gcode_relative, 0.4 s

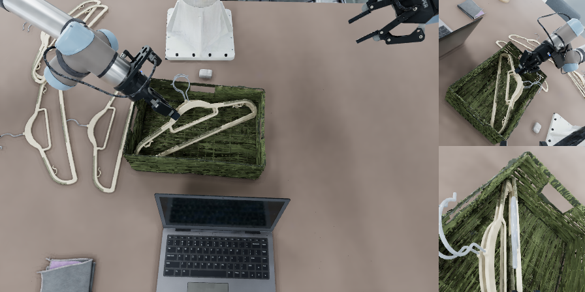R 430 -84 126, 20 66 -72, 78 34 53, 19. L 434 299 439, -8 -67 -74, -77 -43 47, 37. Camera 855 -11 824, -42 7 -91, 5 100 5

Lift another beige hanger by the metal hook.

T1 G91 G1 X-9.5 Y-20.8 Z54.7 A-0.6 B-0.3 C0.9 S18.2
T2 G91 G1 X0.0 Y0.0 Z0.0 A0.0 B0.0 C0.0 S35.9
